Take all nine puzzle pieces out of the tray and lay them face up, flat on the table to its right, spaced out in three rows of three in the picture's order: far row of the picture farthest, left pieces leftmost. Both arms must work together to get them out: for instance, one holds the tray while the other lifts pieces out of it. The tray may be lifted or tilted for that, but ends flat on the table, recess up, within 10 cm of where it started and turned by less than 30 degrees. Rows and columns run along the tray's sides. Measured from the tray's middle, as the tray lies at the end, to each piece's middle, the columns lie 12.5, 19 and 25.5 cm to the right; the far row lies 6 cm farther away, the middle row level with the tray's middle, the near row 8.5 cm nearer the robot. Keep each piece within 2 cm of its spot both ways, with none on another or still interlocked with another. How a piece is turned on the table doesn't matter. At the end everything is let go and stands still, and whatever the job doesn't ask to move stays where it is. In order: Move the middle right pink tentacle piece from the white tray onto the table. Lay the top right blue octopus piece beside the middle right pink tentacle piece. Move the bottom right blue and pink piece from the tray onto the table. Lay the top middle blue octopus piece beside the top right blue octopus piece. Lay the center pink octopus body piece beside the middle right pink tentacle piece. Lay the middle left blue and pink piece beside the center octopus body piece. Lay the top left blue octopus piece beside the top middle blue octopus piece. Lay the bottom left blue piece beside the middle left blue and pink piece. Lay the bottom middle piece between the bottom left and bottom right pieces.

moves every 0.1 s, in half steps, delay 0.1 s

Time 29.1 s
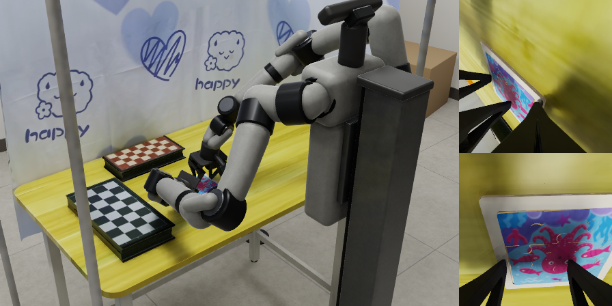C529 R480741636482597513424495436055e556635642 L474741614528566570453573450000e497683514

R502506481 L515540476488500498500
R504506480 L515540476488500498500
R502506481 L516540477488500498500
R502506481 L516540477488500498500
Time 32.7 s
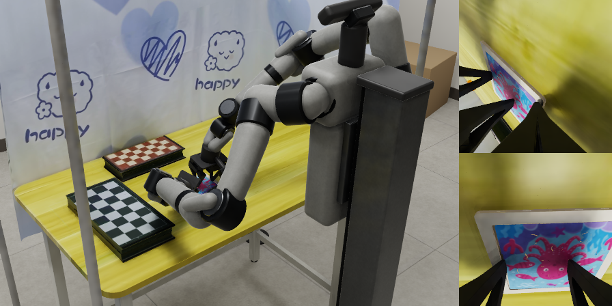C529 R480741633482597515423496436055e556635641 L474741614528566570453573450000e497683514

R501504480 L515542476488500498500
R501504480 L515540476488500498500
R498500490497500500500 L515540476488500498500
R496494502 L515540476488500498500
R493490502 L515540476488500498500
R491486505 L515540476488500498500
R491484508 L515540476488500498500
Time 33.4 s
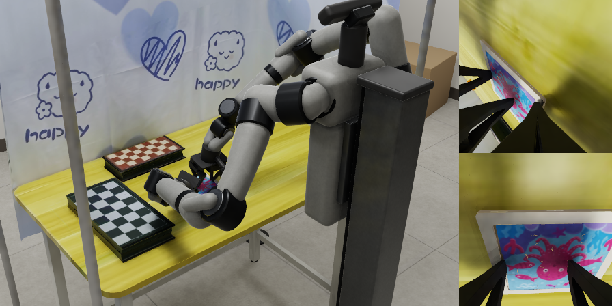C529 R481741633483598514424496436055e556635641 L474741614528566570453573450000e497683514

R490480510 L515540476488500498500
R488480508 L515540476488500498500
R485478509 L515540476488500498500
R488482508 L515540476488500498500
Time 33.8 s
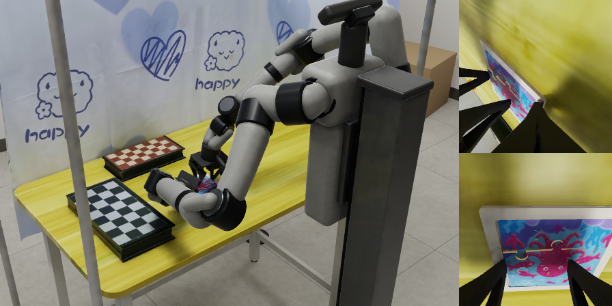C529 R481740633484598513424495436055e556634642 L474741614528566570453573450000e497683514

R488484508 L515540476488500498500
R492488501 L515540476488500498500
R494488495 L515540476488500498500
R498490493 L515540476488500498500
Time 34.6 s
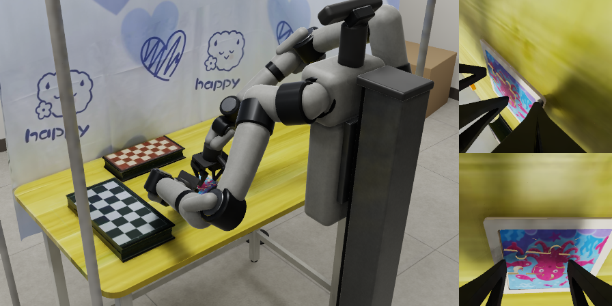C529 R482739630484598512424495435055e557633642 L474741614528566570453573450000e497683514

R495500512 L515540476488500498500
R499498517 L515540476488500498500
R502494520 L515540476488500498500
R499478520498504499500 L515540476488500498500
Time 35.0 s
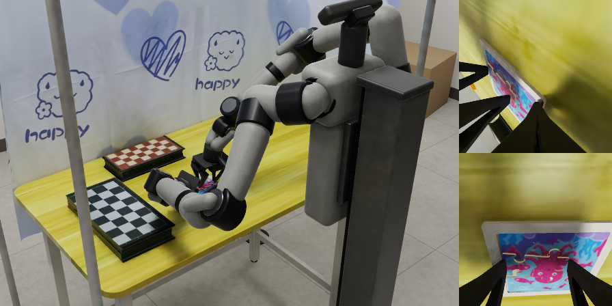C529 R483740630483598511424494435055e557633642 L474741614528566570453573450000e497683514

R496464517494508495500 L515540476488500498500
R472464531487514487500 L515540476488500498500
R450476545482516480500 L515542476488500498500
R460500542487514484500 L515540476488500498500
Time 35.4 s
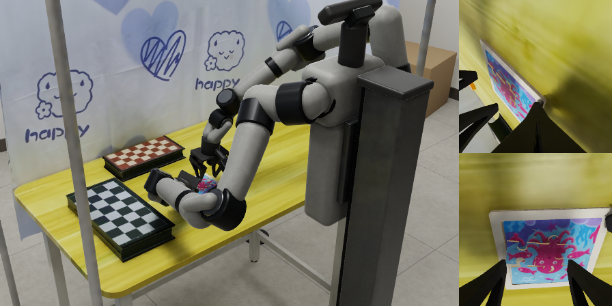C529 R481736633491600504420495440055e557633642 L474741614528566570453573450000e497683514

R481520510489508491500 L515540476488500498500
R494518492494502495500 L515540476488500498500
R490502502 L515540476488500498500
R494492513 L515540476488500498500
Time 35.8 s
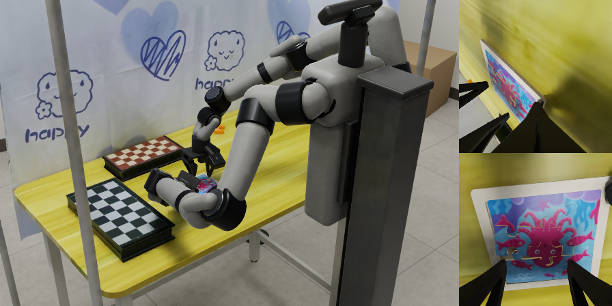C529 R478738634498600496417496445055e551638637 L474741614528566570453573450000e497683514

R496492515 L515540476488500498500
R497494513 L515540476488500498500
R497494513 L515542476488500498500
R495494512 L515540476488500498500
R495496509 L515540476488500498500
R499498507 L515540476488500498500
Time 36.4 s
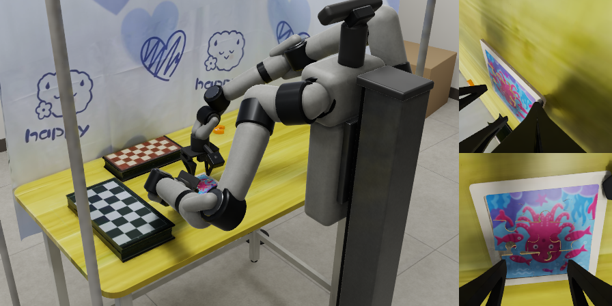C529 R477738636498600497417497445055e551638637 L474741614528566570453573450000e497683514

L515540476488500498500
L515540476488500498500
L515540476488500498500
L515540476488500498500
R507502498500528500485 L515540476488500498500
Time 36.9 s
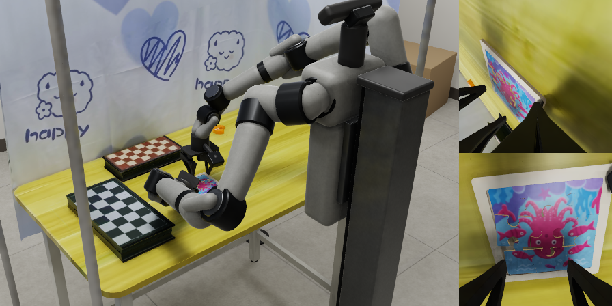C529 R477738636498600498416497445055e551638638 L474741614528566570453573450000e497683514

R514502496500558500485 L515542476488500498500
R521504499500572497492 L515540476488500498500
R524506509501574496500 L515540476488500498500
R521506507500574497500 L515540476488500498500
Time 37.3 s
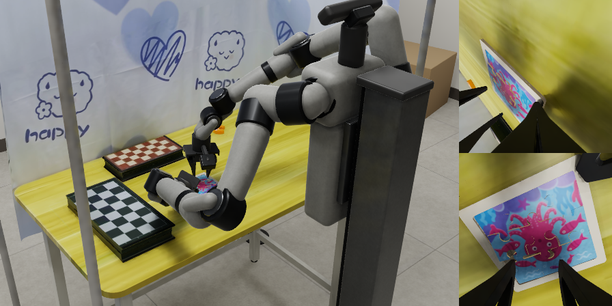C529 R478737635497600498402497481039e555637641 L474741614528566570453573450000e497683514

R518506497500570497500 L515540476488500498500
R515506497500570497500 L515540476488500498500
R514508496498572499500 L515542476488500498500
R512506492497572500500 L515540476488500498500
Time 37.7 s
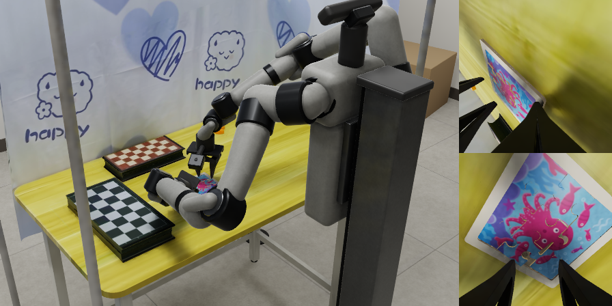C529 R482738637499600500405499532039e557639642 L474741614528566570453573450000e497683514

R513508490498572499500 L515540476488500498500
R513508485498572499500 L515540476488500498500
R514508483498572499500 L515540476488500498500
R520516482497550497500 L515540476488500498500
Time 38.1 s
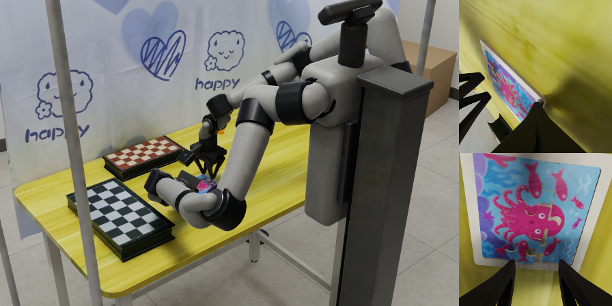C529 R484738638500600501434499575039e556645642 L474741614528566570453573450000e497683514

R525522482497530497500 L515542476488500498500
R517520488498514499500 L515542476488500498500
R509516495 L515540476488500498500
R506512502 L515540476488500498500
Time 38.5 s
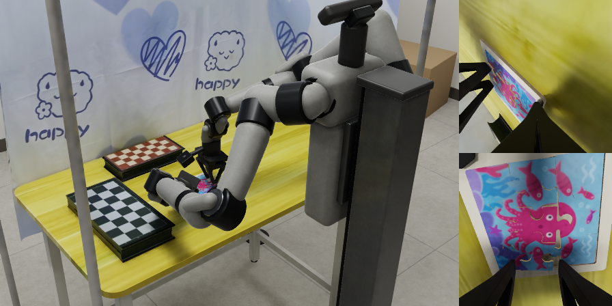C529 R487741634500600499449501586039e557652641 L474741614528566570453573450000e497683514

R506510502 L515540476488500498500
R506508502 L515540476488500498500
R504504501 L515540476488500498500
R506504502 L515540476488500498500
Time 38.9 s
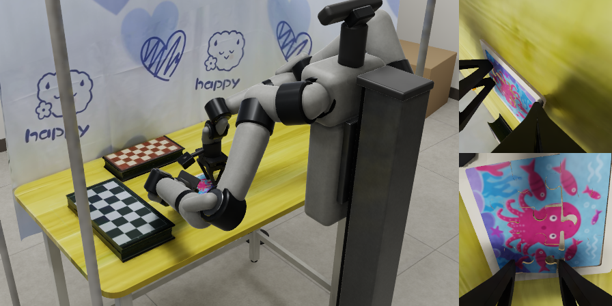C529 R487741634500600498450502586039e557652641 L474741614528566570453573450000e497683514

R503504503 L515540476488500498500
R503504503 L515540476488500498500
R503502500 L515540476488500498500
L515542476488500498500
L515540476488500498500
R502494501 L515540476488500498500
R502484501 L515540476488500498500
R503486505 L515540476488500498500
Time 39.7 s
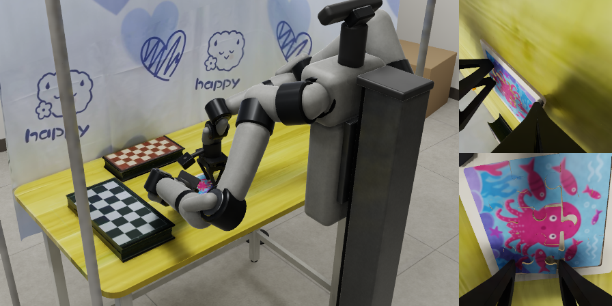C529 R487742634500600499450501587039e557652641 L474741614528566570453573450000e497683514

R501490506 L515540476488500498500
R499500502 L515540476488500498500
R497506497 L515540476488500498500
R497506497 L515540476488500498500
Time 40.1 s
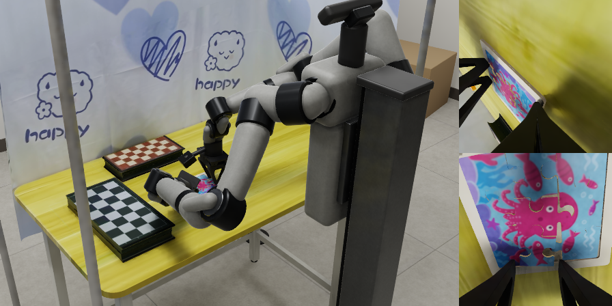C529 R488741635501600499451501587039e558652641 L474741614528566570453573450000e497683514

R497506497 L515540476488500498500
R497504497 L515540476488500498500
R497504497 L515540476488500498500
R497502497 L515542476488500498500
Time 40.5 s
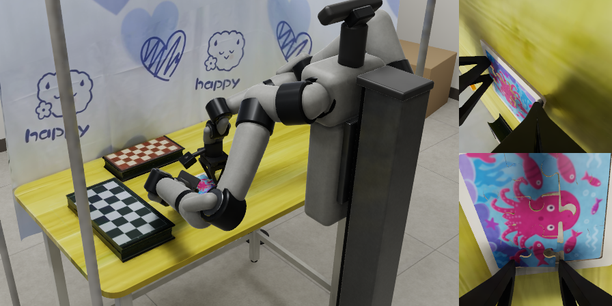C529 R489742635501600499451501587039e558652641 L474741614528566570453573450000e497683514

R497502497 L515540476488500498500
R495502496 L515540476488500498500
R495502496 L515540476488500498500
R497502497 L515540476488500498500
R497502497 L515540476488500498500
R497492497 L515540476488500498500
R495480496 L515542476488500498500
R493482496 L515540476488500498500
R490488497 L515540476488500498500
R494500495 L515540476488500498500
R495506496 L515542476488500498500
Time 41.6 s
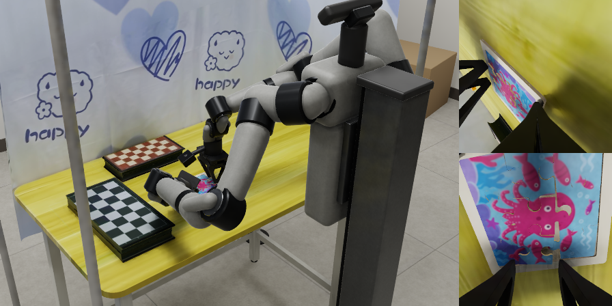C529 R488740636500600500450501587039e558652641 L474741614528566570453573450000e497683514

R497508495 L515540476488500498500
R497506495 L515540476488500498500
R492502494 L515540476488500498500
R492498494 L515540476488500498500
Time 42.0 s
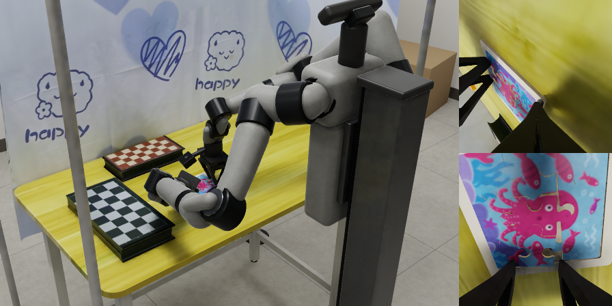C529 R488742636502600499451501587039e558652641 L474741614528566570453573450000e497683514

R492498494 L515540476488500498500
R494500495 L515540476488500498500
R494498495 L515540476488500498500
R495498493 L515542476488500498500
R498500496 L515540476488500498500
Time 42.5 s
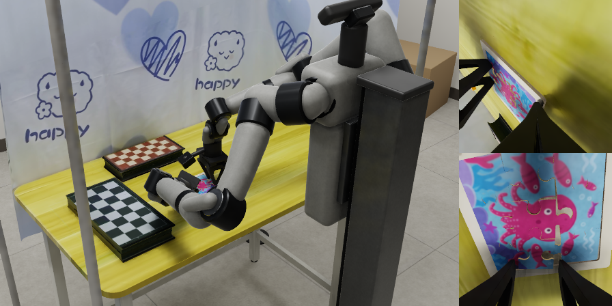C529 R488742635501600499451501587039e557652641 L474741614528566570453573450000e497683514

L515540476488500498500
L515540476488500498500
L515540476488500498500
L515540476488500498500
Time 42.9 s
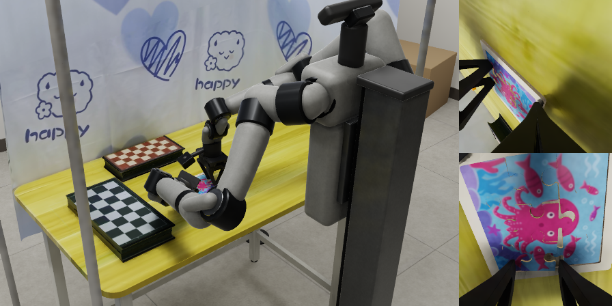C529 R487741635501600499451501587039e557652641 L474741614528566570453573450000e497683514

R502500501500500500480 L515540476488500498500
R502500501500500500481 L515540476488500498500
R500500500500500500490 L515540476488500498500
R500498500500500500492 L515542476488500498500
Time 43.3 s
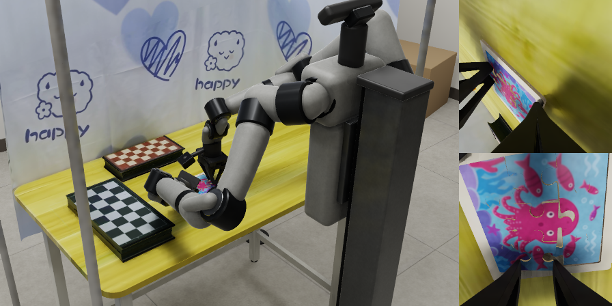C529 R487742635501600499451501587028e557652641 L474741614528566570453573450000e497683514

R500500500500500500492 L515540476488500498500
R500500500500500500492 L515540476488500498500
L515540476488500498500
L515540476488500498500
R500496500 L515540476488500498500
R500490500 L515540476488500498500
R500480500 L515540476488500498500
R500470503 L515540476488500498500
R503480503 L515540476488500498500
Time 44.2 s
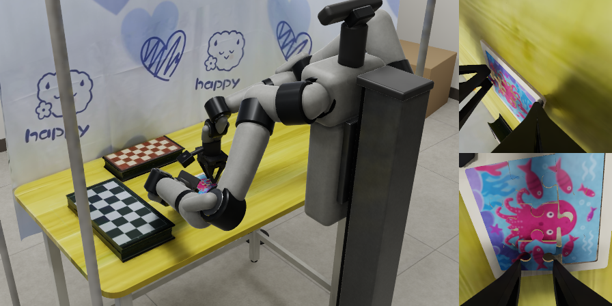C529 R487740634500600499450501586028e557652641 L474741614528566570453573450000e497683514

R503492505 L515540476488500498500
R505498504 L515540476488500498500
R504498501 L515540476488500498500
L515540476488500498500
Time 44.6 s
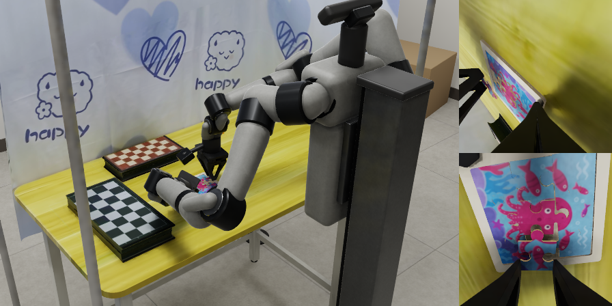C529 R487738635500600499450501586028e557650642 L474741614528566570453573450000e497683514

L515540476488500498500
L515540476488500498500
L515540476488500498500
L515540476488500498500
L515540476488500498500
L515540476488500498500
R525498526 L515540476488500498500
R552494548 L515540476488500498500
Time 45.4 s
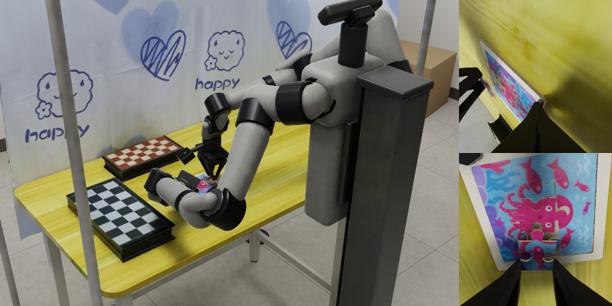C529 R488737635500600499450501587028e559650643 L474741614528566570453573450000e497683514

R583498581501496498490 L515540476488500498500
R596502594503492500490 L515540476488500498500
R605504596501490498490 L515540476488500498500
R605504596500488500490 L515540476488500498500
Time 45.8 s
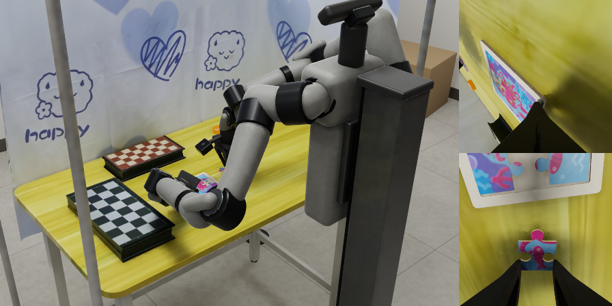C529 R502736649500600499447501585028e572645652 L474741614528566570453573450000e497683514

R603502595500486500490 L515540476488500498500
R602500597503486500490 L515542476488500498500
R591508588503490500490 L515540476488500498500
R581518574501492498490 L515540476488500498500
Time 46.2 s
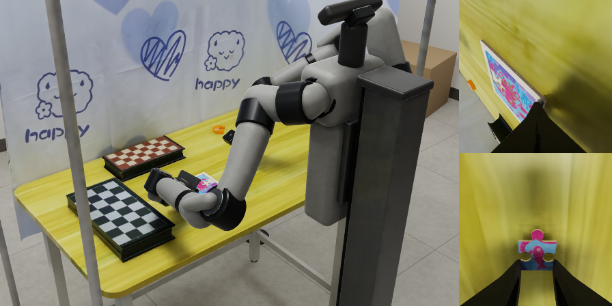C529 R523737669499600499439500579028e589636658 L474741614528566570453573450000e497683514

R551530542 L515540476488500498500
R524534517 L515542476488500498500
R504524501 L515540476488500498500
R496514492 L515540476488500498500
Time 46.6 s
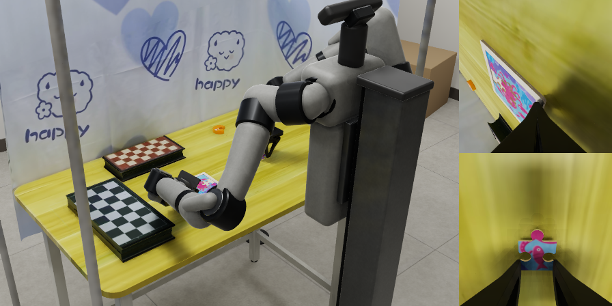C529 R531741674501600499438502579028e595635659 L474741614528566570453573450000e497683514

R495506496 L515540476488500498500
R497504500 L515540476488500498500
R497504500 L515540476488500498500
L515540476488500498500
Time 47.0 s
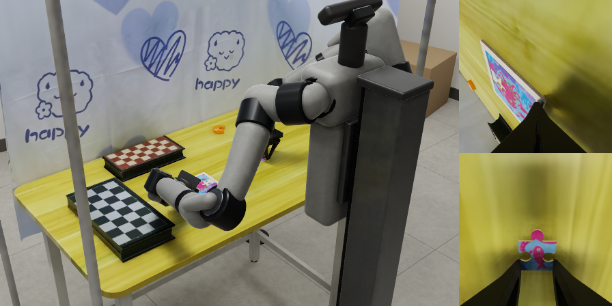C529 R530742674501600499438502578028e594635658 L474741614528566570453573450000e497683514

L515540476488500498500
L515540476488500498500
L515540476488500498500
L515540476488500498500
R500502500500500500514 L515540476488500498500
R500502500500500500511 L515540476488500498500
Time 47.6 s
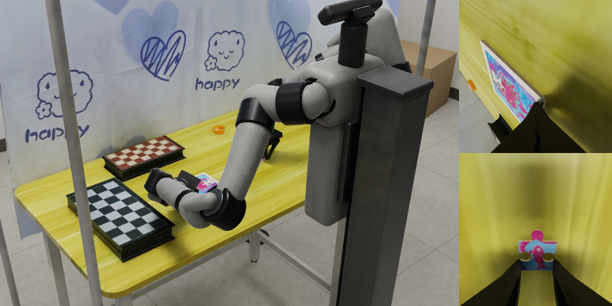C529 R530742674500600499437501578029e594635658 L474741614528566570453573450000e497683514

R500500500500500500508 L515542476488500498500
L515540476488500498500
L515540476488500498500
L515540476488500498500
R491482492500492500500 L515540476488498498500
R481464485500486500500 L515540476488500498500
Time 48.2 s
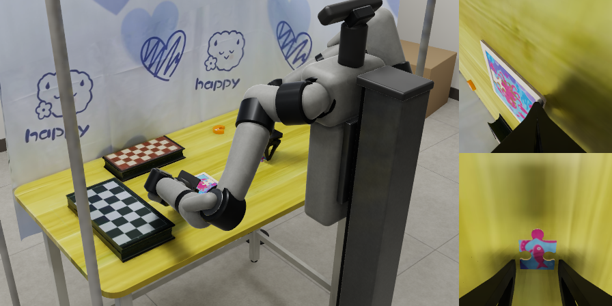C529 R530742674501600499437501578038e594635658 L474741614528566570453573450000e497683514

R459466469500460500500 L515540476488500498500
R442478457502438501500 L515540476488500498500
R443494453500428500500 L515542476488500498500
R452498461498430499500 L515540476488500498500
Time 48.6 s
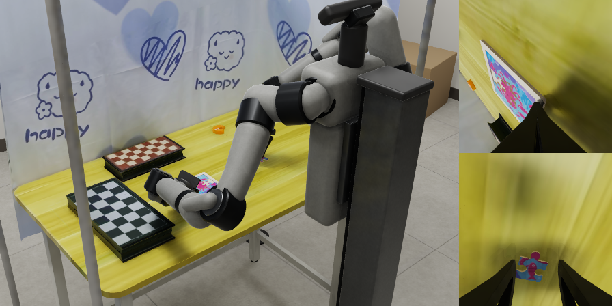C529 R521737667499600499416500554038e590631658 L474741614528566570453573450000e497683514

R458496473501432498500 L515540476488500498500
R459496471501432498500 L515540476488500498500
R457498467501432498500 L515540476488500498500
R459498469501432498500 L515540476488500498500
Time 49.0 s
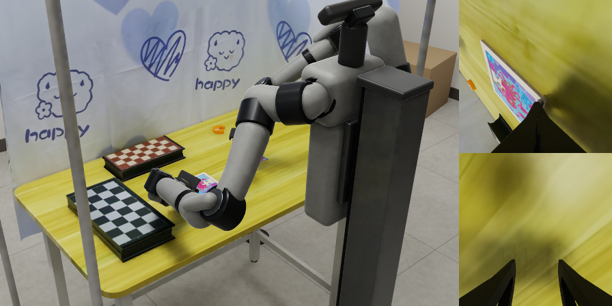C529 R512737660499600499400500507038e583631656 L474741614528566570453573450000e497683514

R455498466501432498500 L515540476488500498500
R452498463501430498500 L515540476488500498500
R439498455503434500500 L515540476488500498500
R425498443502438501500 L515540476488500498500
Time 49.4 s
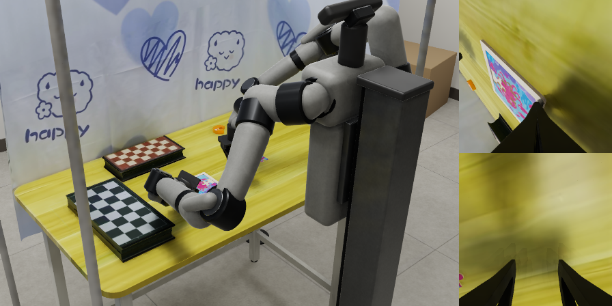C529 R504738653501600500409501459038e573632652 L474741614528566570453573450000e497683514

R407500424499464502500 L515540476488500498500
R399502415497490500500 L515540476488500498500
R424508432 L515540476488500498500
R451514452 L515540476488500498500
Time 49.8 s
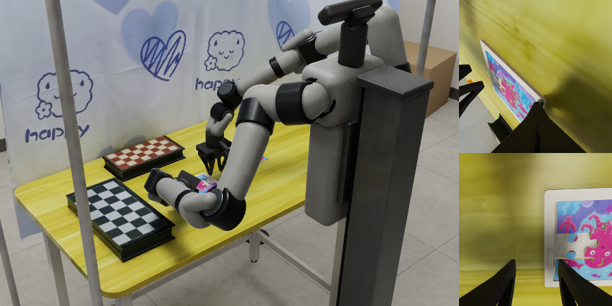C529 R487738640501600500420500440038e560637645 L474741614528566570453573450000e497683514

R483514483 L515540476488500498500
R496506502 L515540476488500498500
R499500507 L515540476488500498500
R499500507 L515540476488500498500
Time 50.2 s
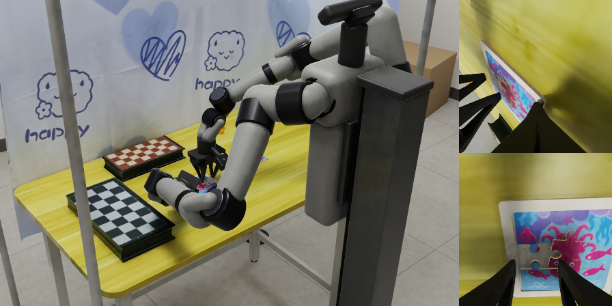C529 R483739635501600499420500440038e555639641 L474741614528566570453573450000e497683514

R501500506 L515542476488500498500
L515540476488500498500
L515540476488500498500
L515540476488500498500
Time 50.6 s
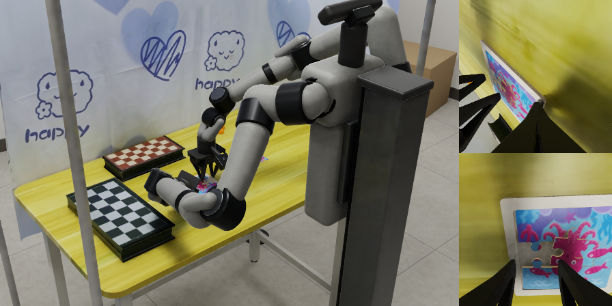C529 R483739636501600500420500440038e555639641 L474741614528566570453573450000e497683514

R500500503500500500481 L515540476488500498500
R500500500500500500481 L515542476488500498500
R502500501500500500491 L515540476488500498500
L515540476488500498500
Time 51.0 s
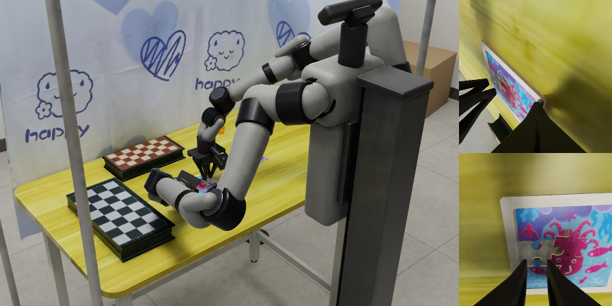C529 R483739636501600500420500440018e555639641 L474741614528566570453573450000e497683514

L513540475488500498500
L513540475488500498500
L515540476488500498500
R497504500 L515540476488500498500
R495506503 L515540476488500498500
R497510503 L515540476488500498500
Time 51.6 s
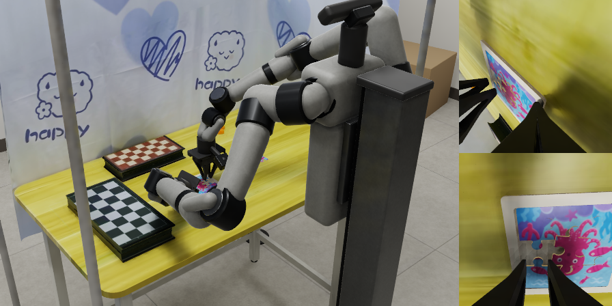C529 R483740637501600500420501441019e555640641 L474741614528566570453573450000e497683514

R498510496 L515540476488500498500
R498508493 L515540476488500498500
R499506494 L515540476488500498500
R499502494 L513540475488500498500
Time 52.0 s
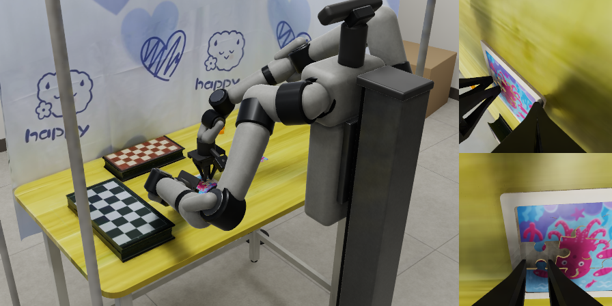C529 R483742637501600501419501441019e555641641 L474741614528566570453573450000e497683514

R498500496 L515540476488500498500
R498500496 L515540476488500498500
R498500496 L515540476488500498500
R498500496 L515540476488500498500
R498500496 L515540476488500498500
L515540476488500498500
L513540475488500498500
L513540475488500498500
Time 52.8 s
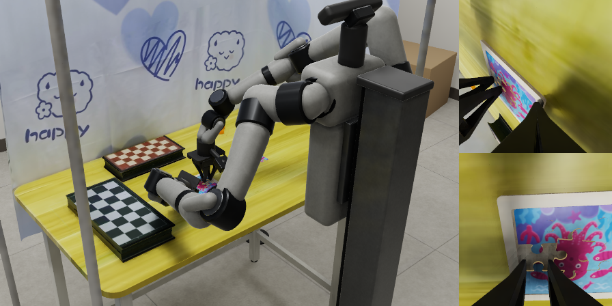C529 R482742637501600500420501441019e554641640 L474741614528566570453573450000e497683514

L515540476488500498500
R500504500 L513540475488500498500
R500506500 L515540476488500498500
R501504498 L515540476488500498500
L513540475488500498500
L515540476488500498500
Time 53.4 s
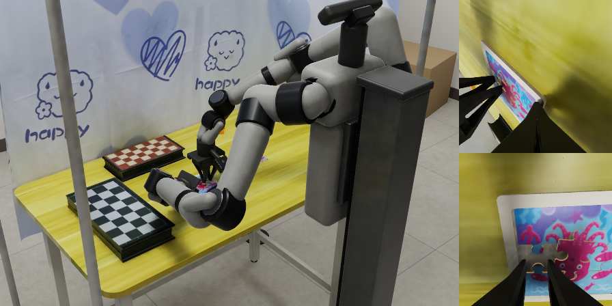C529 R482742637501600500420501440019e554641640 L474741614528566570453573450000e497683514

L515540476488500498500
L515540476488500498500
L513540475488500498500
L515540476488500498500
L513542475488500498500
R500502500500500500480 L513540475488500498500
R500502500500500500480 L515540476488500498500
R500502497499500502491 L515540476488500498500
R500500497499500502493 L515540476488500498500
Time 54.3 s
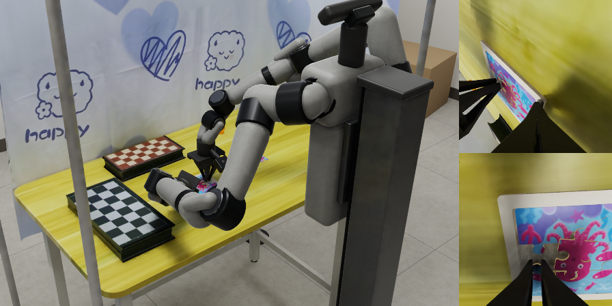C529 R482742637501600500420501441007e554641640 L474741614528566570453573450000e497683514

R500500500500500500493 L515540476488500498500
R501500498500500500493 L515540476488500498500
L513540475488500498500
L513540475488498498500
R500496500 L515542476488500498500
R500492500 L515542476488500498500
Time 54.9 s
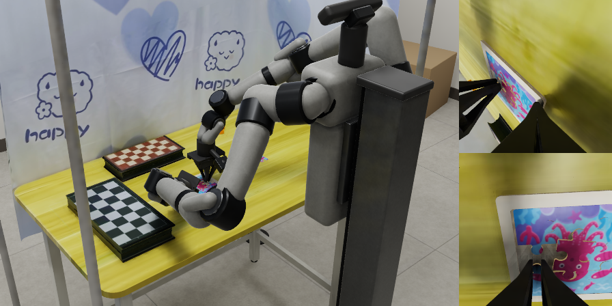C529 R482742637500600500420500441007e555641641 L474741614528566570453573450000e497683514

R500480500 L513540475488500498500
R499470502 L515540476488500498500
R496474505 L515540476488500498500
R496488507 L513540475488500498500
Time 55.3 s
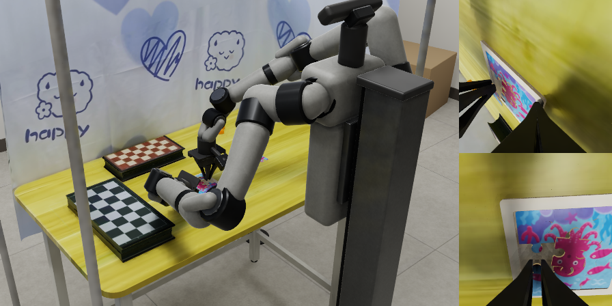C529 R482739636500600499420499440007e555640641 L474741614528566570453573450000e497683514

R501496508 L515540476488500498500
R501496508 L515542476488500498500
R500496510 L515540476488500498500
R501496508 L513540475488500498500
R499496507 L515540476488500498500
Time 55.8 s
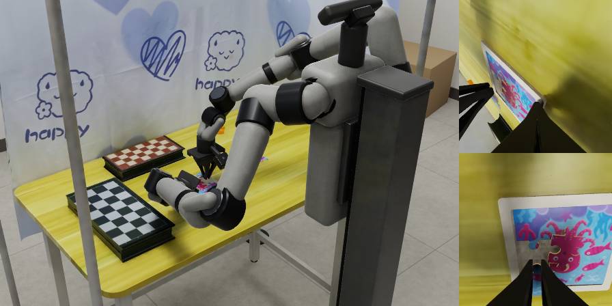C529 R482739636500600499420499440007e555639642 L474741614528566570453573450000e497683514

R499498507 L513540475488500498500
R499500504 L515540476488500498500
R500500500 L515540476488500498500
R522494526 L513540475488500498500
R545488552 L513540475488500498500
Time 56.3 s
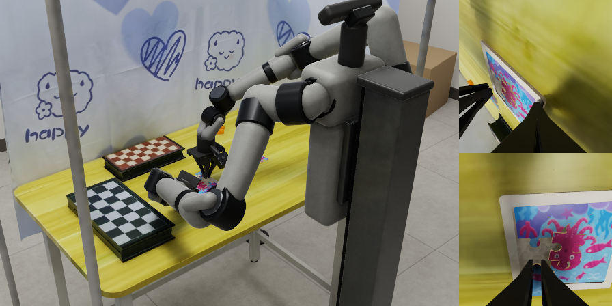C529 R483738636500600500420500440007e557638642 L474741614528566570453573450000e497683514

R573490588 L515540476488500498500
R586496600500498500493 L515542476488500498500
R590500602 L513540475488500498500
R590500602501494498493 L513540475488500498500
